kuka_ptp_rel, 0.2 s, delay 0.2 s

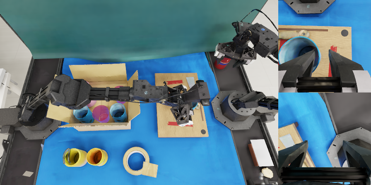R joints -64 -38 44 -4 81 46, 163 -410 183, 9 -3 -100, -34 -94 0, 59. L joints -5 46 -50 3 53 -5, -47 -216 170, -1 -64 -77, -100 1 0, 22. Camera -283 -5 817, 45 -1 -89, -4 -100 -1

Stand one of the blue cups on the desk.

R: GRIP(59.6)
L: PTP_REL {A1 0.44, A2 -4.04, A3 1.78, A4 -1.04, A5 4.80, A6 2.19}
